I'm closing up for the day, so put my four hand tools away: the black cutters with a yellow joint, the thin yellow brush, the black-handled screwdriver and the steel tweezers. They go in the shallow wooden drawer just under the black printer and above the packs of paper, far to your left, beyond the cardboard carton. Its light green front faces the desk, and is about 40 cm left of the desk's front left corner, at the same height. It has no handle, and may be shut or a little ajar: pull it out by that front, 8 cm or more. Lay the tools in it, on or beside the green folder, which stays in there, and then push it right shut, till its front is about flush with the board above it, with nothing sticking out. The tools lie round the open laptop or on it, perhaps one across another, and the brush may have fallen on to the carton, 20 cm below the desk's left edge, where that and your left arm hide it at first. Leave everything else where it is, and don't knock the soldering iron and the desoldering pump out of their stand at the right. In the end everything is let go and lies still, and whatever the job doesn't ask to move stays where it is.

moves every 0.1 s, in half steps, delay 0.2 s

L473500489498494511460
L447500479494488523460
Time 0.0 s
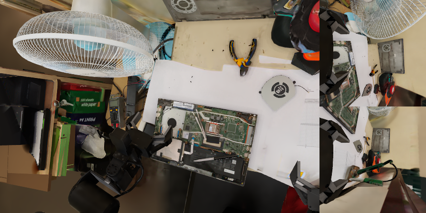C564 R515687231502528596600498499107e507624109 L407687254528558576594501465107e362623138

L436500474494486527465e476468489
L435498475495486525484e470470494
L436500474492486526500
L437500472492486526500
L436498474495486525500
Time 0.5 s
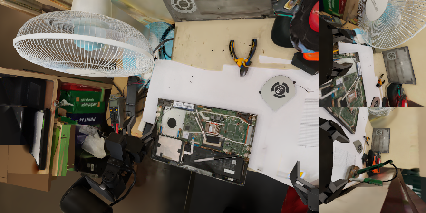C564 R515687231502528596600498499107e507624109 L394687249507565575595518475066e359618136

L434500473494484527500e486480495
L434500473494484527500e483484500
L439500476493488524500
L436502474492486526500
L435502475494486527500
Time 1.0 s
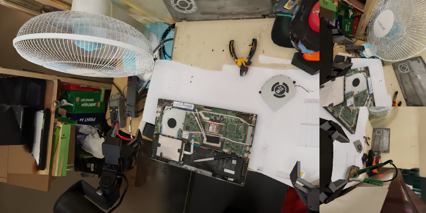C564 R515687231502528596600498499107e507624109 L377687242481568571591539486066e358614134

L437504475495486525500e497498501
L434508473495484525500e495500504
L435512471492486526500
L437512472492486526500
L436512474495486525500
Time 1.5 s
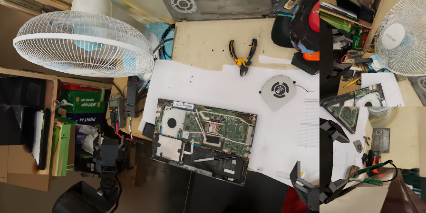C564 R515687231502528596600498499107e507624109 L360689235457565563580559495066e358614133

L437514475495486525500
L436516474492484526500e499518512
L437516475493484524500e497520515
L438518478495488525500
L439520473495486525500
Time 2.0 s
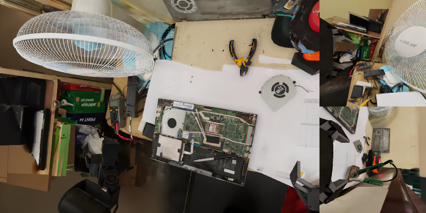C564 R515687231502528596600498499107e507624109 L344692228435556552565576500066e361617134

L439522473493486524500
L439522473493486524500
L439522473495486525500e499526523
L441526473495486525500e495526525
L441528477494486523500
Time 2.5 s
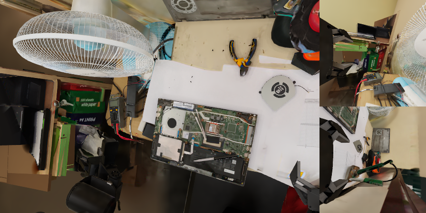C564 R515687231502528596600498499107e507624109 L329697221418541540546589503066e363623137

L444528476494486523500
L442528475494486523500
L443530474494486523500
L448526477494488523500e495528535
L457524481495490518500e492524533
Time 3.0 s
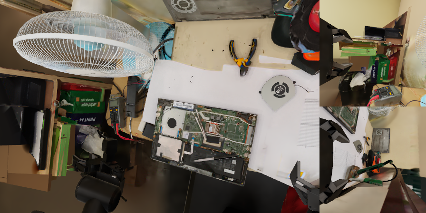C564 R515687231502528596600498499107e507624109 L314704214407525528526596502066e364630143

L465520488497492515500
L481512492499496509500
L484508494498496506500
L483506493498496506500
L483506493500496507500
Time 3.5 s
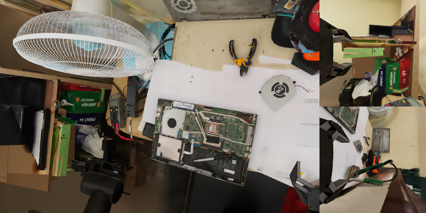C564 R515687231502528596600498499107e507624109 L306708210403513520513599500066e365635150

L484506494500496507500
L487506494498496506500
L488506497498498506500
L488506497499498504500
L488506497499496504500
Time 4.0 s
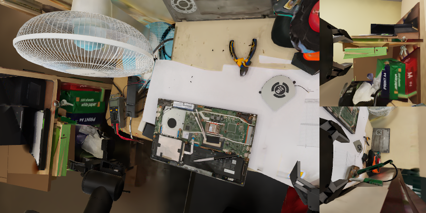C564 R515687231502528596600498499107e507624109 L302710208402508517508600499066e365637153

L491502499
hold
hold
hold
hold
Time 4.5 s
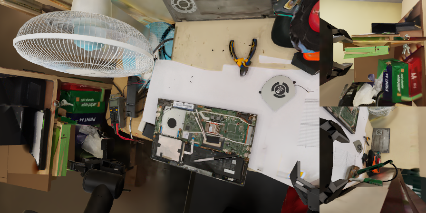C564 R515687231502528596600498499107e507624109 L300711207401506515506600499066e365639155

L473498504
L448500506
L438498509
L449498507
L459500506
L476500503
L481500504
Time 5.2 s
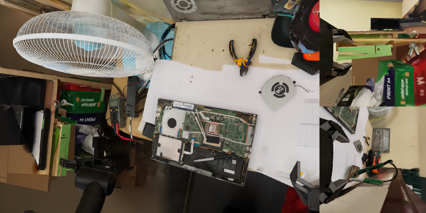C564 R515687231502528596600498499107e507624109 L289711209401505516505600499066e361638158

L479502503
L478500504
L483502503
L486502503
L484502502
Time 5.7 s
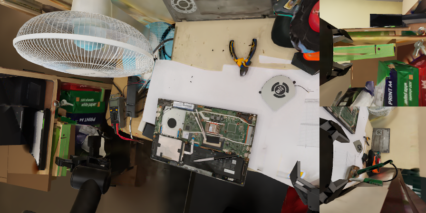C564 R515687231502528596600498499107e507624109 L284711210401505516505600499066e359638160

L484500502
L486500503
L492502502
hold
hold
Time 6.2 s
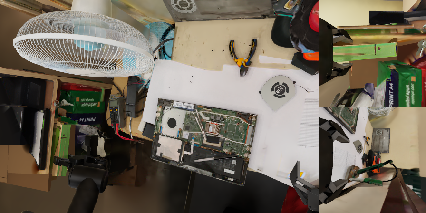C564 R515687231502528596600498499107e507624109 L281711210401505516505600499066e357638161

hold
L500500500500500500460
L500500500500500500460
L500500500500500500460
L500500500500500500460
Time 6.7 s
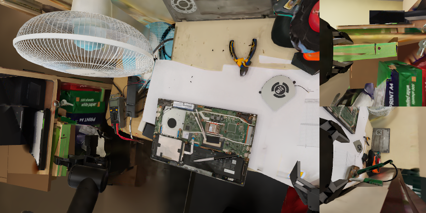C564 R515687231502528596600498499107e507624109 L281711210401505515505600499056e357638162

L500500500500500500460
L500500500500500500460
L527500496
L553500492
L567500490
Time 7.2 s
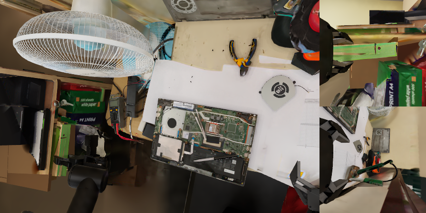C564 R515687231502528596600498499107e507624109 L281711210401506515505600499055e358638161

L567500490
L569500491
L569500491
L569500491
L570500489
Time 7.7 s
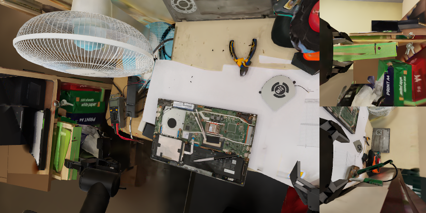C564 R515687231502528596600498499107e507624109 L297711207401505515505600499055e364639156

L570500489
L569500491
L542500495
L539500495
L542500495
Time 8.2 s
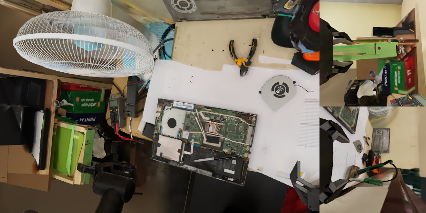C564 R515687231502528596600498499107e507624109 L313711205401505515505600499055e372640152

L547500495
L526500498
L523500498
L526500498
L528500497
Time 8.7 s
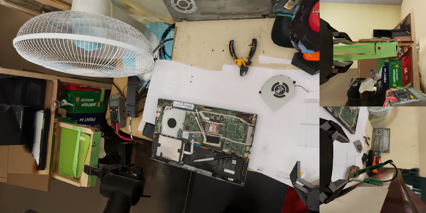C564 R515687231502528596600498499107e507624109 L320711204401505515505600499055e376640150

L523500498
L518500498
L517500500
L517500500
L520500499
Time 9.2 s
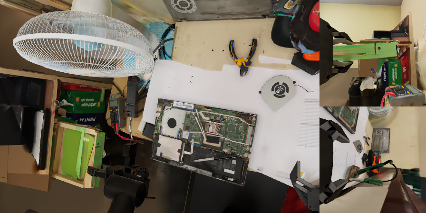C564 R515687231502528596600498499107e507624109 L325711203401505515505600499055e378640149

L514500500
L509500501
L504500501
L504500501
hold
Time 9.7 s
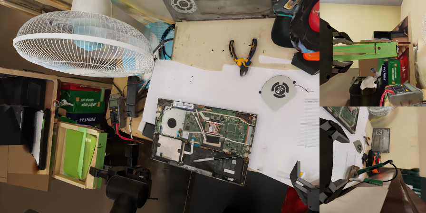C564 R515687231502528596600498499107e507624109 L327711203401505515505600499055e379640149

hold
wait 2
L502500501500500500522
L501500503500500500522
L499500502500500500519
L497500498500500500506
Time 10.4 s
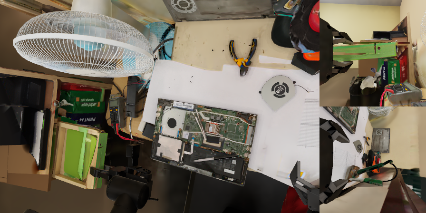C564 R515687231502528596600498499107e507624109 L328711203401505516505600499063e380640149

hold
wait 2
L525496495499502494500
L549494492498504492500
L545488494496508478500
L524478500492514468500
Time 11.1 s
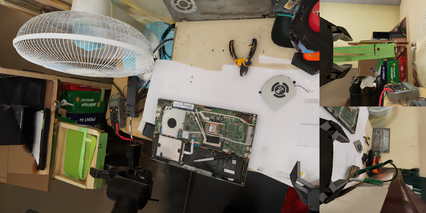C564 R515687231502528596600498499107e507624109 L330711203402507517507600499075e379638147

L508468503493516467500
L506470502495516465500
L506470502496516466500
L506472502493516467500
L508476503493514467500
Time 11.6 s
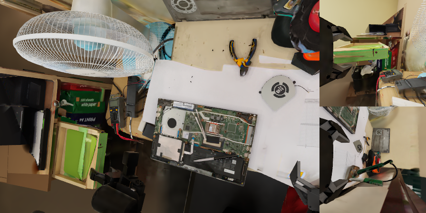C564 R515687231502528596600498499107e507624109 L336706203411536527535593491075e370627137

L509478508496512466500
L514484512497508464500e440440500
L514488514499506466500e445444504
L517492518499506466500
L519496515499504466500
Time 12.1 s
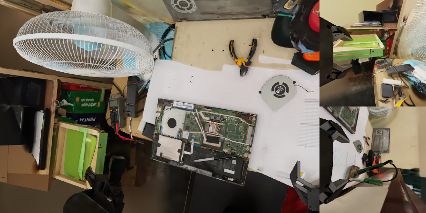C564 R515687231502528596600498499107e507624109 L340702205431564533563576483075e355611134

L521498519502502465500
L523500520500502464500
L523502520500502464500
L523504523502500465500
L524508521501498467500
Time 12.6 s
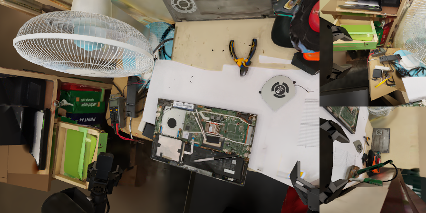C564 R515687231502528596600498499107e507624109 L347703209458584534584550481075e347602135

L526512522499498466500
L523512523501498467500
L517510521501496474500
L515508517502496479500
L505504513502498489500
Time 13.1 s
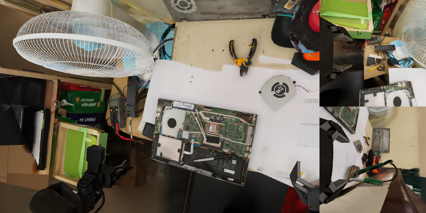C564 R515687231502528596600498499107e507624109 L355706214487593533596520482075e344599137

L503504509501500491500
L509506508501500488500
L508506510499498490500
L508506510499498490500
L507504512501498488500
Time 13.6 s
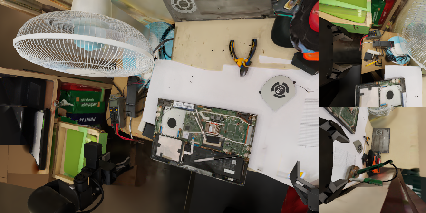C564 R515687231502528596600498499107e507624109 L359708217498594534598508483075e343600138

L506504509501498488500
L503504509502498494500
L500502507
hold
hold
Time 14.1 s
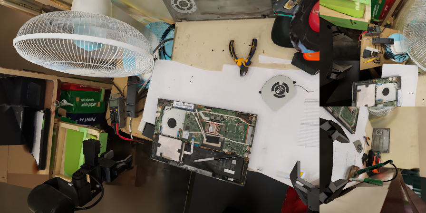C564 R515687231502528596600498499107e507624109 L361709219505594534599500484075e343602139

hold
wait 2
L519520489507500490460
L541540479515500481460
L548554465515498478461
L547556469515498478480
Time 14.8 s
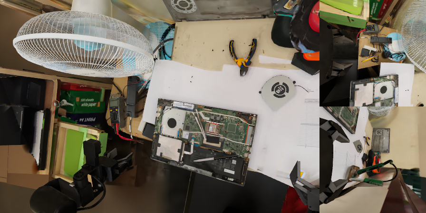C564 R515687231502528596600498499107e507624109 L363711219510592539599496484057e344603138

L544558481518494481492
L541562486517492482500
L539566495513488487500
L533566508514484493500
L529564522512480496500
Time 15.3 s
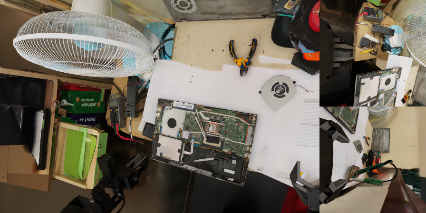C564 R515687231502528596600498499107e507624109 L374725214522582553598482487028e354611135

L520566528510478499500e535566531
L513560542509476504500e526564540
L511560541506476506500
L512558547506474506500
L510556546506476506500e536560551
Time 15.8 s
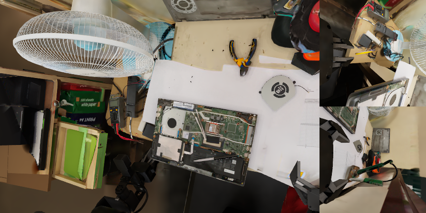C564 R515687231502528596600498499107e507624109 L378741221510576564598483505028e365627140

L508534532502486504500e503534543
L509528526502496501500
L507530526502496501500
L509532526502494501500
L507520522e492520538
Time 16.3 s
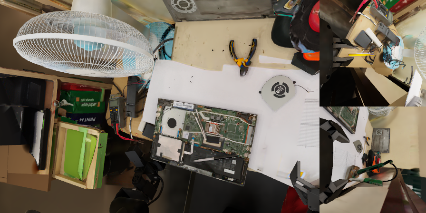C564 R515687231502528596600498499107e507624109 L380751229497574567597486519028e372638149

L504518515e479514534
L504516515
L508514513
L504510512
L503510509e492508523
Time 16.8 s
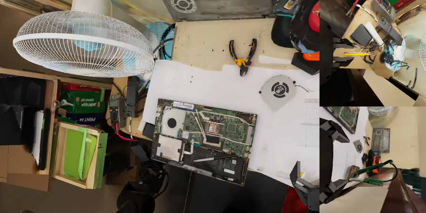C564 R515687231502528596600498499107e507624109 L381757233495574567597487521028e372643157

L503510509e488508525
L505510511
L504508508
L502504504
hold
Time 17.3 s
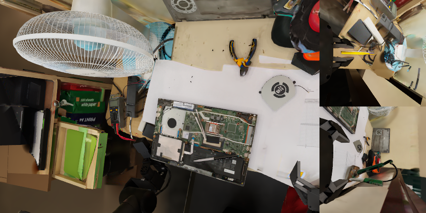C564 R515687231502528596600498499107e507624109 L382759236495574567597487521028e372644161

hold
hold
hold
L500500500500500500472
L500500500500500500472
L500500500500500500482
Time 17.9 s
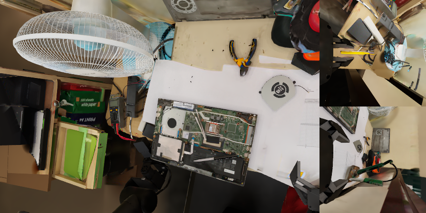C564 R515687231502528596600498499107e507624109 L382760236496574567597486521023e372645161

L500500500500500500492
L500500500500500500492
L500500500500500500492
L490462491
L479426481
L479446481
L491482489
